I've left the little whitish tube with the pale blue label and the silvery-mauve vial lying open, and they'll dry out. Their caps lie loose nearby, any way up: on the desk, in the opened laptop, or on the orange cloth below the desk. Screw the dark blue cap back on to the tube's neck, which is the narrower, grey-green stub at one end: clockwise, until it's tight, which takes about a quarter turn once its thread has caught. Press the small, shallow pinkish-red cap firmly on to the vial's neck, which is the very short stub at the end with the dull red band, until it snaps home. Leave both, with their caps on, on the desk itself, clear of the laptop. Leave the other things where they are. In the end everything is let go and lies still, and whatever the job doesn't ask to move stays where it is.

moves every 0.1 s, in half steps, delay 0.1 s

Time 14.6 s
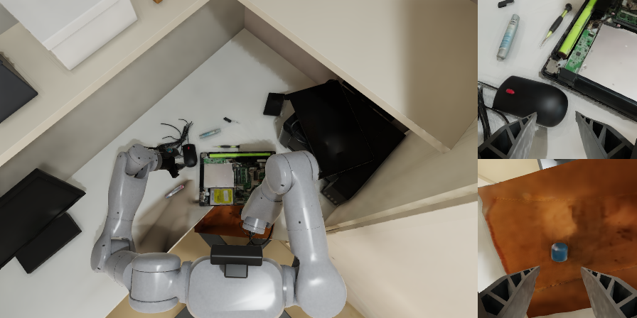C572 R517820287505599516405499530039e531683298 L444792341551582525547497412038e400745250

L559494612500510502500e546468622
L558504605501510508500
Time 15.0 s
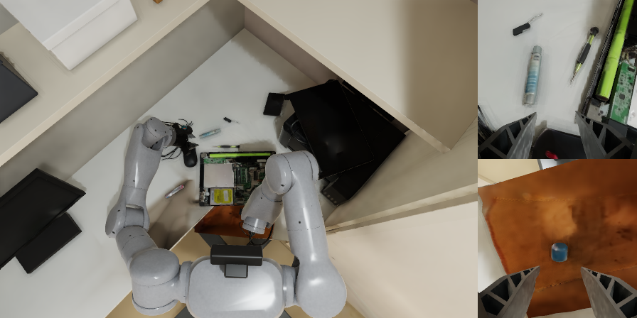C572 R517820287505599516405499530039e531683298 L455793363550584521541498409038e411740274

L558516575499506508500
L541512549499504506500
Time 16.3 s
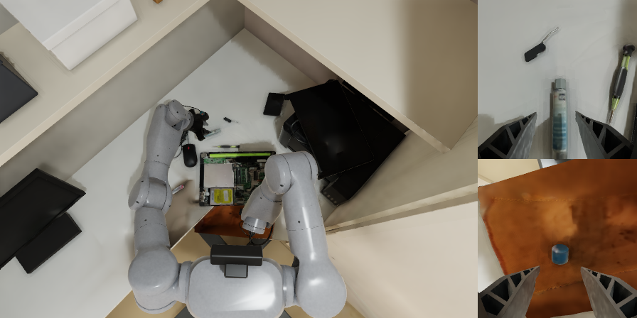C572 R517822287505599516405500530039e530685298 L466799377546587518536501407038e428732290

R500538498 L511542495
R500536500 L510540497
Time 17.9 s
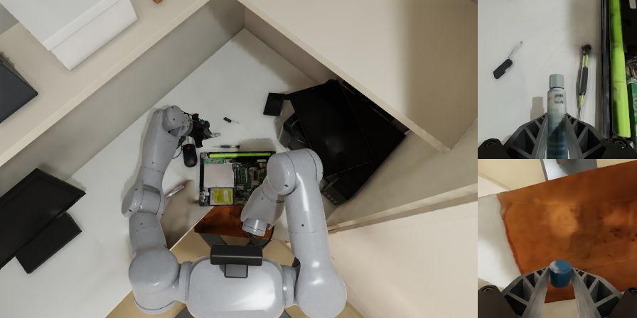C572 R516810285504599515404500528019e532673296 L470794366554584511511506401014e420736284

R470430531493472521490 L512480413520554486490e437502456
R459442542491462527490 L506486414520552486490
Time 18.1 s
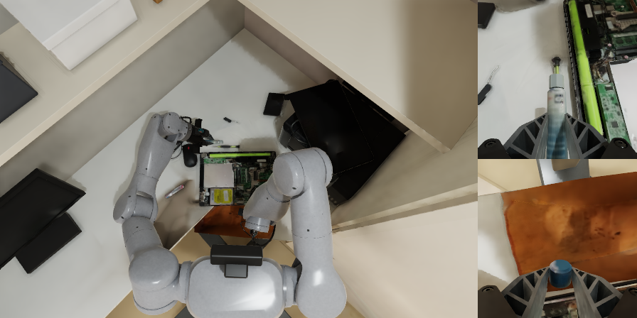C572 R513802286496599512402494519019e535664293 L472791358560580506492514401014e414737279

R458452553489460529490 L508490412520552482490
R453456557487458529490 L508490414520550480490
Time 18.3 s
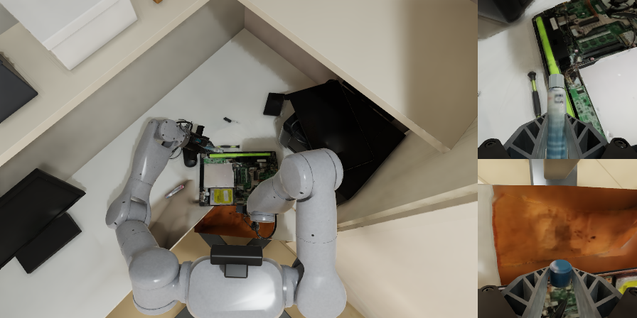C572 R508797289484599505401484503019e538659290 L473789349566575499473523406014e410738275

R449456560485456526490 L505494420520546480490e456490467
R442456562485452524490 L505498422521544478490e457482473
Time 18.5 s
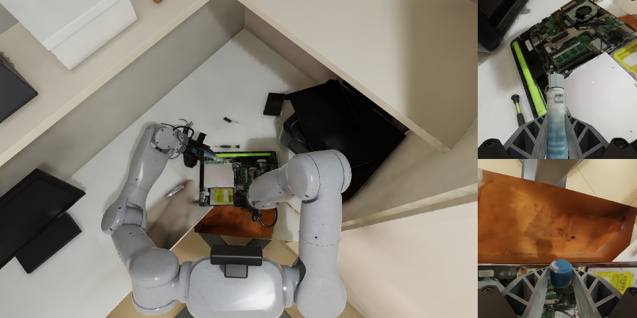C572 R503793293474596494404474488019e541656289 L475788340571570493459533415014e406738271

R436458567488452521490 L498504429518540482490
R428462562490452517490 L499504437516534482490
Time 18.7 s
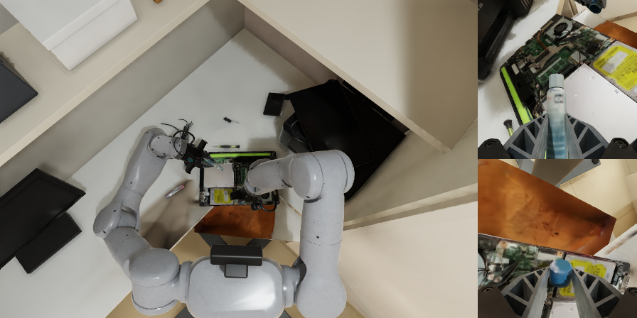C572 R498788299469593483411465472019e542657289 L475787333575565486449543426014e402737269

R433476557495464511490 L501504454510524487490
R442488548497476508490 L500504470505514493490e482482498
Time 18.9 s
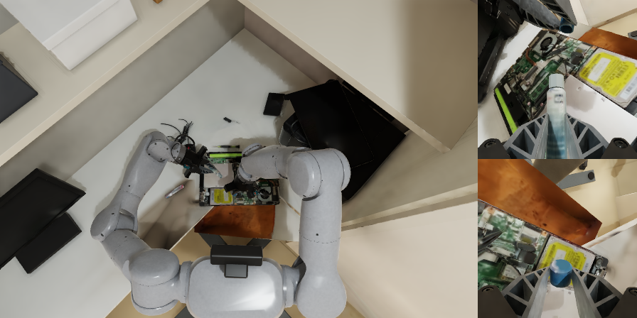C572 R491785305468591474418460459019e541660291 L475788327577561481444550434014e400737267

R460496530498486504490 L502500486504508496490e481476504
R476502519 L495502495
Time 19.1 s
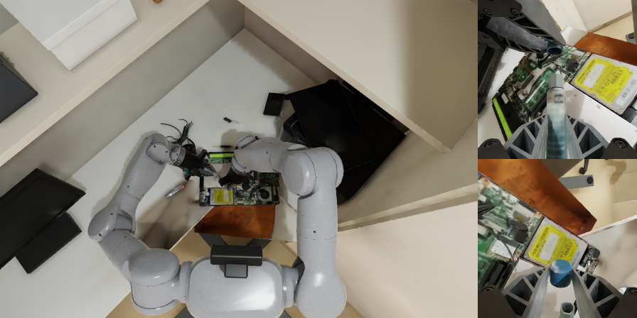C572 R486784310468590471422458453019e539663293 L476788325578559479443553438014e399736266

R487502509
R494500501e488498499
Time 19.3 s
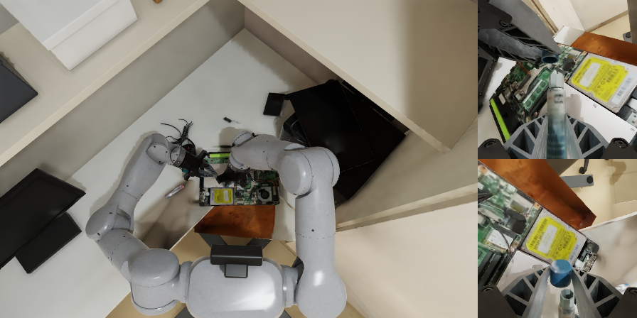C572 R485784311468590471423458453019e537665293 L475788324577560478442553438014e398734267

R496500498e490496497
hold
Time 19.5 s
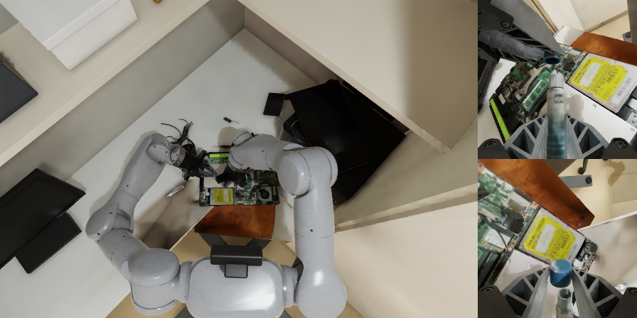C572 R484784311468590470423457453019e537665293 L475788324577560478442553438014e398734267

hold
hold
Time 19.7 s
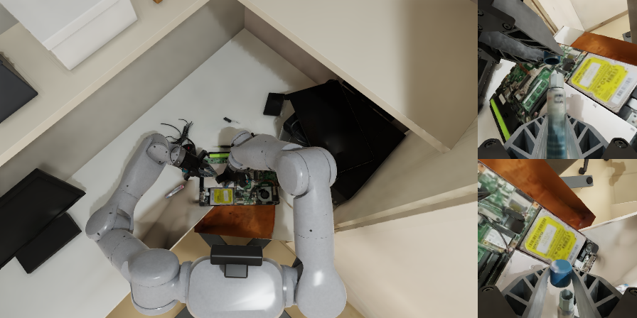C572 R484784311468590470423457453019e536665293 L475788324577560478442553439014e398734267

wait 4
R496500502
R492500503
R487502507502500502490
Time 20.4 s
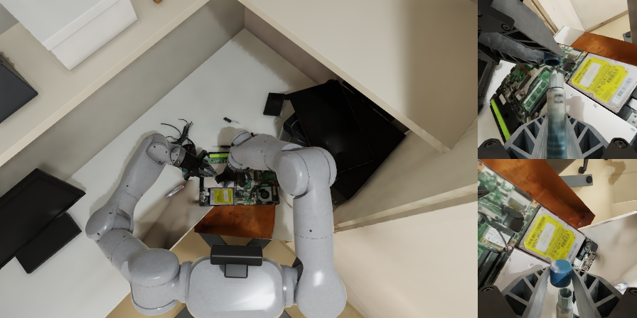C572 R484784312468590471423457453019e536665293 L475788324577560478442553439014e398734267

R483502506
R483504508 Le491484505
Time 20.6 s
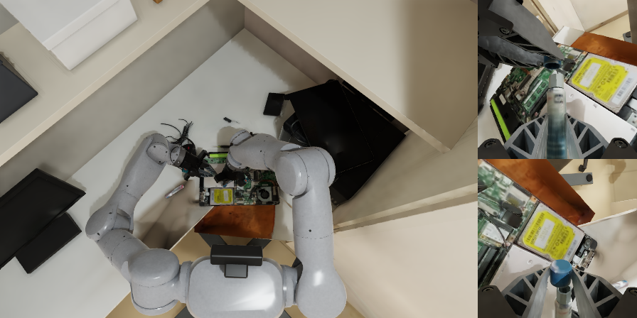C572 R482784312467590471423457452019e535666293 L475788324577560478442553439014e398734267

R485504510 Le491482507
R487506511 L496502500
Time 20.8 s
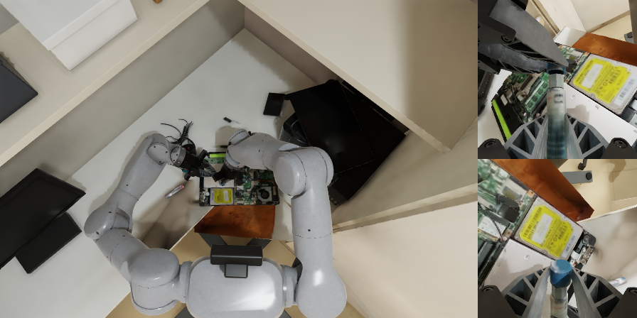C572 R481784314467590471423457452019e534667294 L475788324577559479442553438014e398733267

R486506513
R489504511500500500534
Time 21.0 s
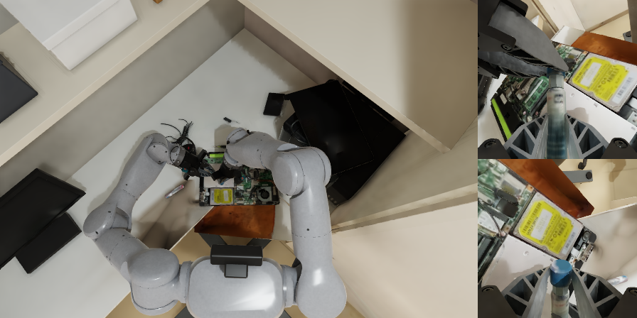C572 R480785315467590471423457452019e533668294 L475788325577560479442553439014e397732268

R491504507500500500534
R494502503500500500526
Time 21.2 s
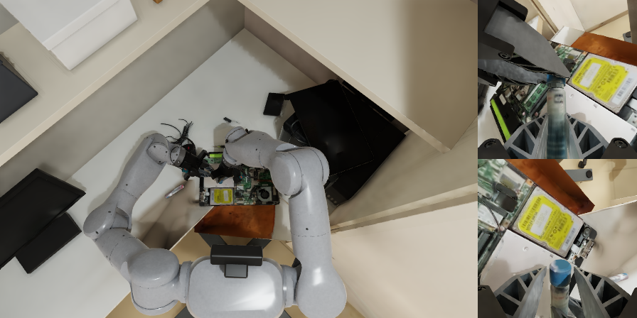C572 R479785316467590472423457452036e533669294 L475788324577560478442553439014e397732268

R498502500500498500507
R499496506504496504500 L495498505492492497490e494488503
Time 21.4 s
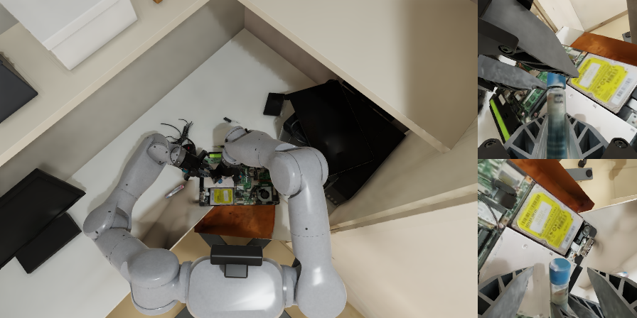C572 R478785316467590472424457452052e533669294 L475788324577560478442553439014e397732268

R501492512507496509500 L493500509486484496490e492488501
R499484530518494520500 L478508520468466494490
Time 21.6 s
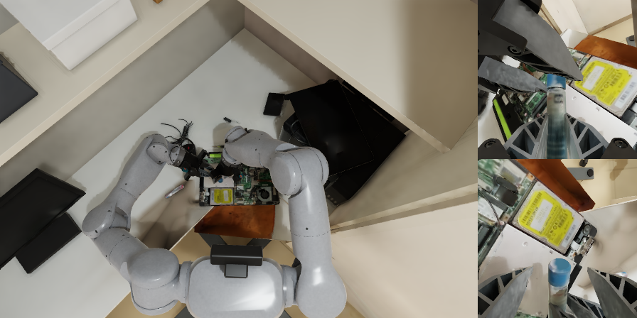C572 R478785317466590473425456450052e534669294 L475787325579558479445552435014e397731268

R495476546529488530500 L475508527453450486490
R492480551534484536500 L468516529443446485490
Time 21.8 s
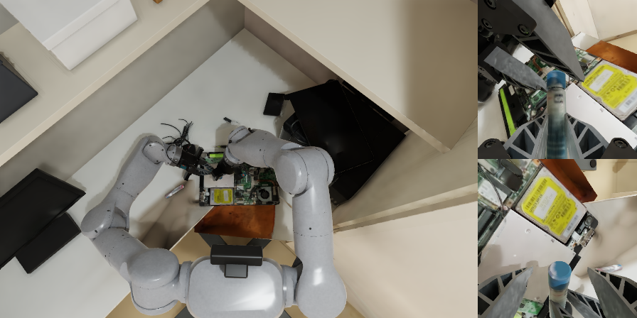C572 R477783321459589479431455443052e537668294 L474787327584551484458544421014e396731267

R488486551538480539500 L473512527442448483490
R485498543534478540500 L479510524446456482490
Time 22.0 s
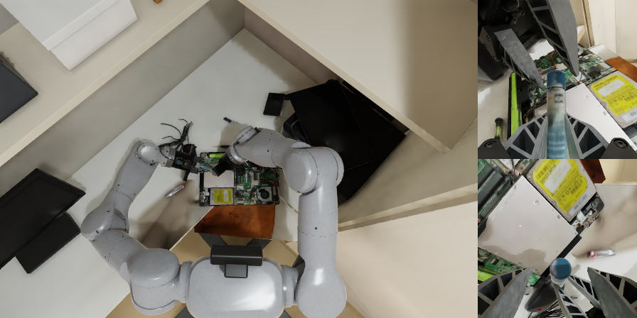C572 R476781327448584489443455431052e542668295 L471788331590543491478527406014e396732266

R484506536527476541500 L486508518450464480490
R491512527519482530500 L492508513463476486490
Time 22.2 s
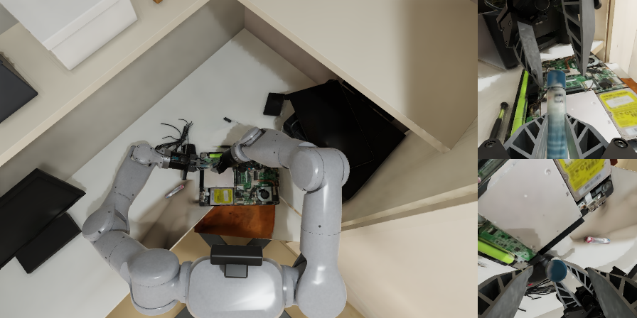C572 R473780331436576493457457420052e546671296 L469788333594535498494509401014e396734265

R496514520510490519500e499534510 L495506507477484491490
R499508508503496510500e491516505 L500502504488492497490
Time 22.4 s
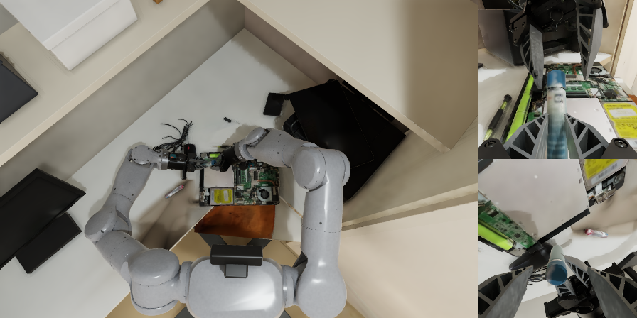C572 R472781334429570493467458416052e548675297 L468788334595530501502498400014e397735265

R504508502 L498504500
hold
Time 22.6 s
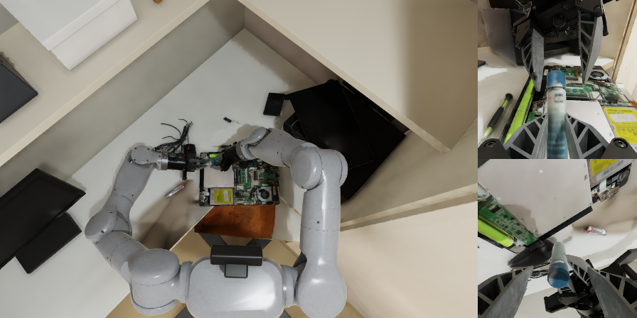C572 R472781335427568493469458415052e547677298 L468788335596530502504495400014e397735264

hold
hold
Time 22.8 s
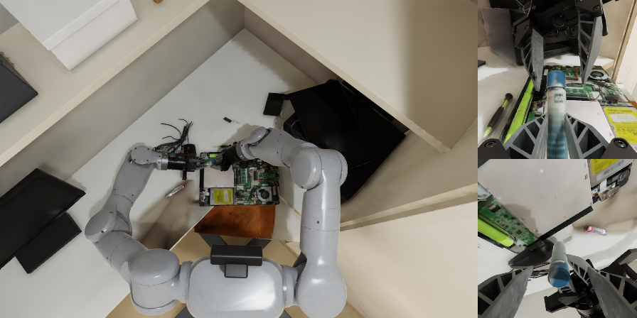C572 R472781335427568493469458415052e547677298 L468788335595530502504495400014e397735264

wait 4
R500500500500500500495
R500498502500500500495
R500498504500500500493
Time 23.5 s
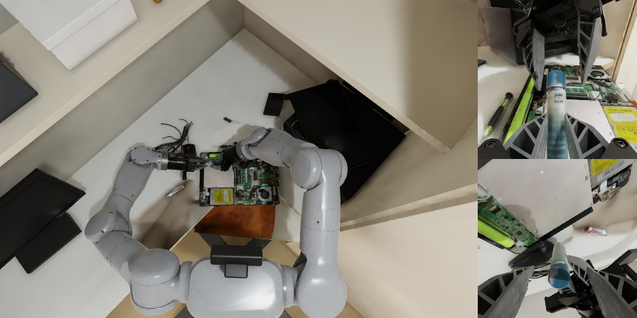C572 R472781335427568493469458415049e547677298 L468788335595530502504494400014e397735264

R500498504500500500493
R500498500500500500493
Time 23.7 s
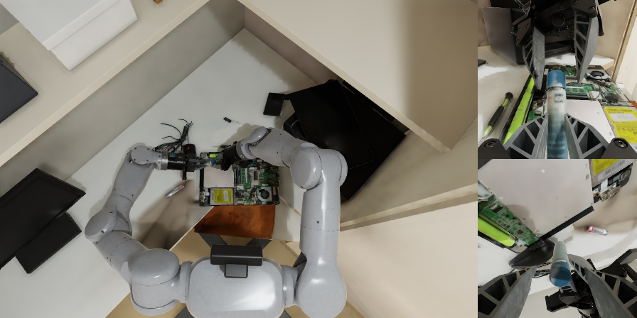C572 R472781335427568493469458415044e547677298 L468788335595530502504494400014e397735264

R500500500500500500493e486494498
R500500500500500500493e484494498
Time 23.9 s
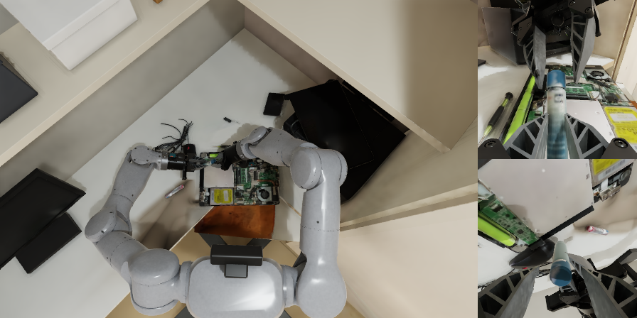C572 R472781335427568493468457415039e546677298 L468788335595530502504494400014e397735264

R500500500502498498493
R500496502502500500493
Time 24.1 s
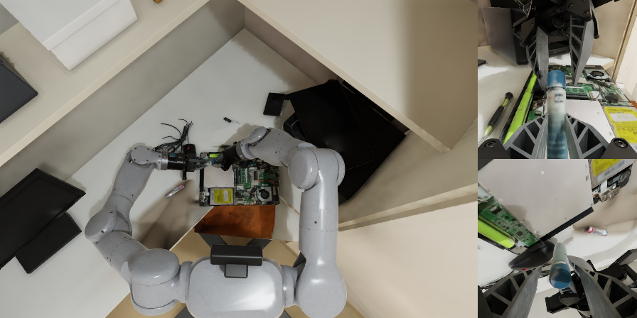C572 R472782335427568493469457415034e545676298 L468788335595530502504494400014e397735264

R500498502500500500493
R498500500500500500493
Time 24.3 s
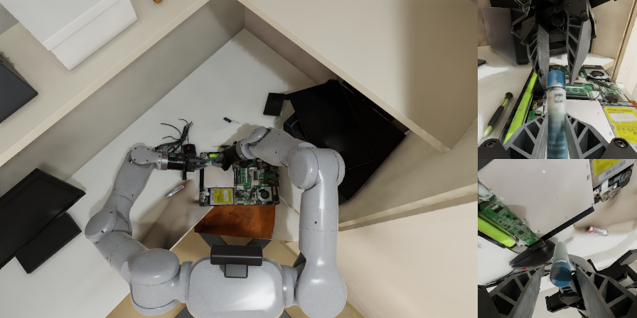C572 R472781335427568493469458415029e545676298 L468788335595530502504494400014e397735264

R498500500500500500493
R500502500478520497493
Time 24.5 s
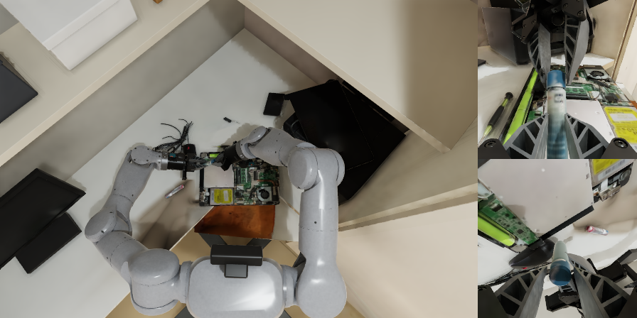C572 R472781335427568493469458415024e545676298 L468788335595530502504494400014e397735264

R500502500458538497493
R498500500442554495493e496502500
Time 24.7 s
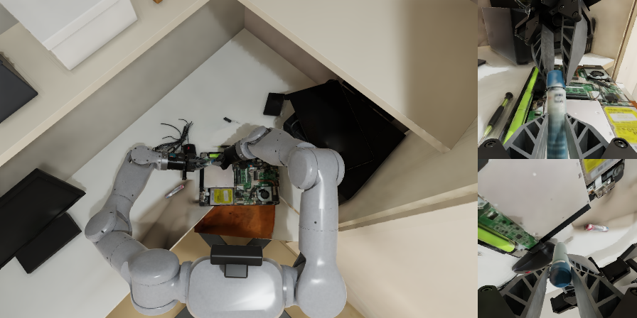C572 R472781335427568493460449424020e545676298 L468789335595530502504494400014e397735264

R500500500428568494493e494500499
R500500500427568491495
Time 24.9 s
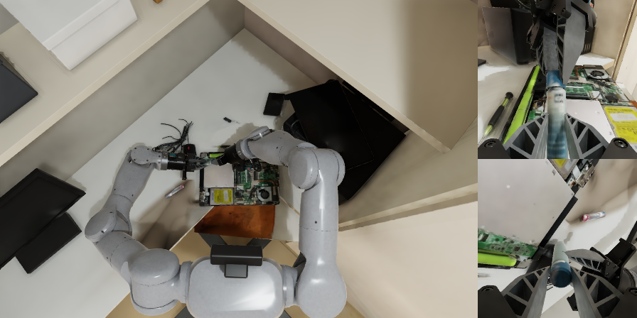C572 R472781335427568493444434451019e545677298 L468789335595530502504494400014e397735264

R500500502428566494506
R500500502428568494500
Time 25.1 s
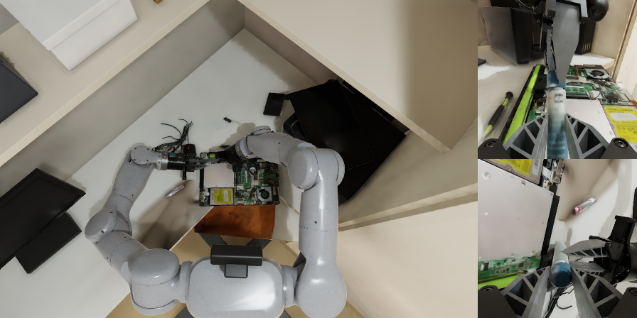C572 R472781335427568493433427487019e545677298 L468789335595530502504494400014e397735264

R502502502426568493500e484498500
R502500500424568493500e482498500
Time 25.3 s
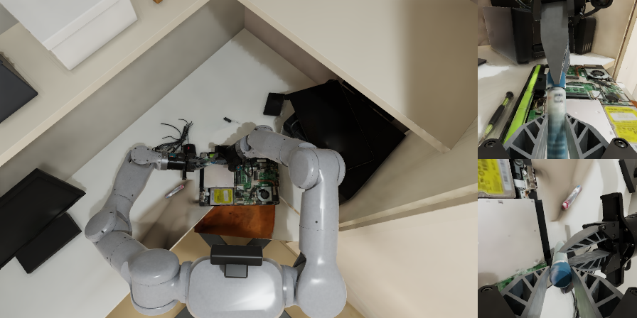C572 R471781335427568493433430524020e545677298 L468789335595530502504494400014e397735264

R500502500423570491500
R500500498416576492500
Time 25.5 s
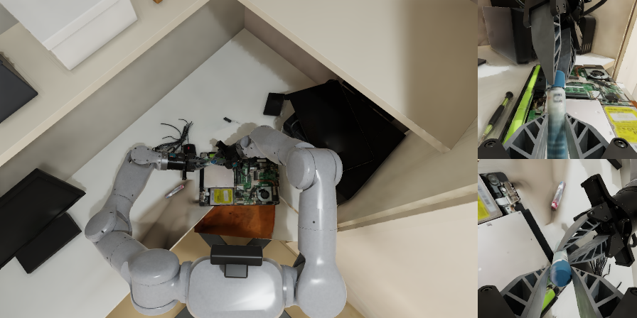C572 R471781335427568493441441555020e544677298 L468789335595530502504494400014e397735264

R500500498412580492500
R500500496408584493500
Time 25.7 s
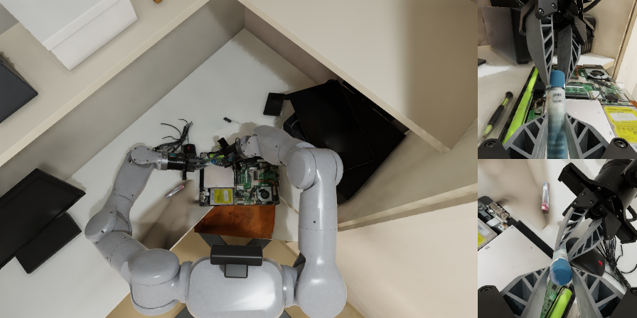C572 R472782336427569494457461581020e545678298 L468789335595530502504494400014e397735264

R498498496412580496500
R498496498424572497500e512508501
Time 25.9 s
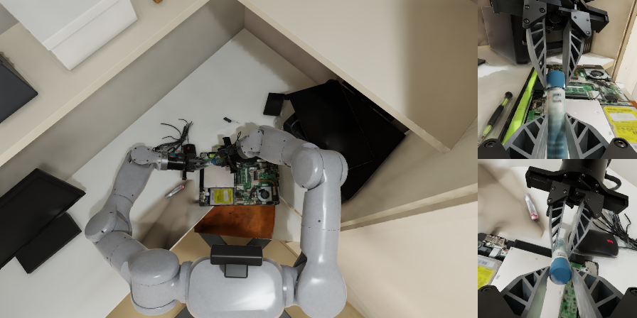C572 R472782335428569494485494599020e548679298 L468789334595530502504494400014e397735264

R498498500426570495500e502502500
R498500498426566493500
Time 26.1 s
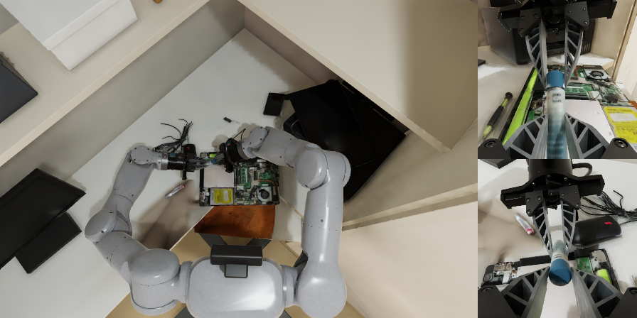C572 R472782336427568494513523596020e550680298 L468789334595530502504494400014e397735264

R498500498426566493500
R498500498442554495500
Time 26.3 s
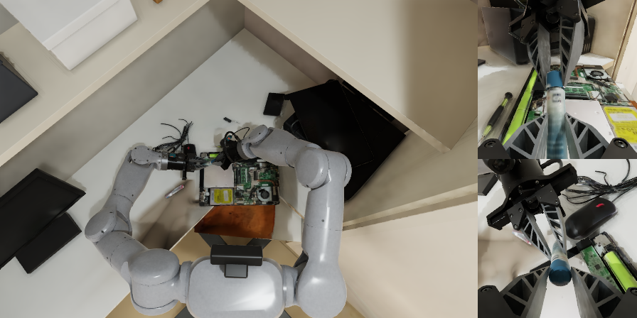C572 R472781336427568494537547580020e551681298 L468789334595530502504494400014e397735264

R498500498458538497500
R498500498478518499500e490496501
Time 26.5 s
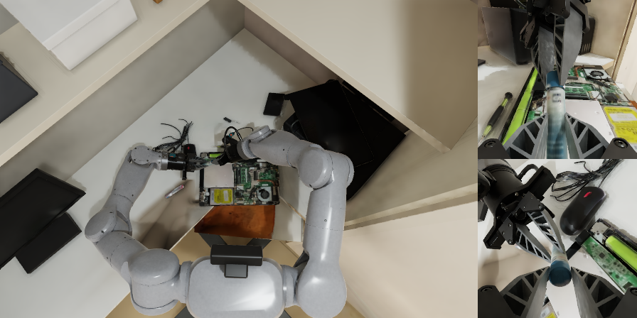C572 R472781336427568494552560561020e553681298 L468789334595530502504494400014e397735264

R498500496494504501500e486492500
R498502496500500500518
